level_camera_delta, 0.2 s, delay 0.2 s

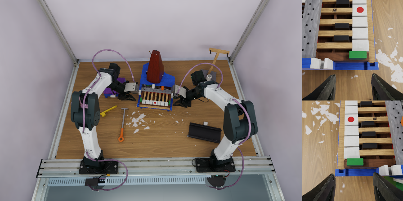R 131 850 481, -70 71 7, 13 2 99, 44. L -103 857 517, 67 74 -6, -10 1 -99, 41. Camera 968, -1 87 50, 100 1 0

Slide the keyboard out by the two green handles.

R500500500500500500499 L507491493496501495501
